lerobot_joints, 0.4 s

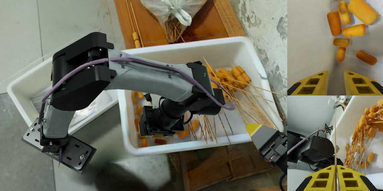R joints 8 52 15 18 -57 52, 223 -136 187, 39 91 -17, 28 -30 -91, 3. L joints -55 113 81 -82 7 -88, 135 80 77, -33 27 -91, 50 -77 -40, 22. Camera -78 -16 802, 38 21 -90, 47 -88 0
{"right_j1.pos": 8.3, "right_j2.pos": 52.4, "right_j3.pos": 15.4, "right_j4.pos": 18.4, "right_j5.pos": -57.2, "right_j6.pos": 51.9, "right_grip.pos": 3, "left_j1.pos": -55.0, "left_j2.pos": 112.9, "left_j3.pos": 81.0, "left_j4.pos": -82.2, "left_j5.pos": 6.7, "left_j6.pos": -88.4, "left_grip.pos": 23}

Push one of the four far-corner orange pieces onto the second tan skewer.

{"right_j1.pos": 8.3, "right_j2.pos": 52.4, "right_j3.pos": 15.4, "right_j4.pos": 18.4, "right_j5.pos": -57.2, "right_j6.pos": 51.9, "right_grip.pos": 1, "left_j1.pos": -55.0, "left_j2.pos": 113.1, "left_j3.pos": 80.6, "left_j4.pos": -82.3, "left_j5.pos": 7.2, "left_j6.pos": -88.3, "left_grip.pos": 23}
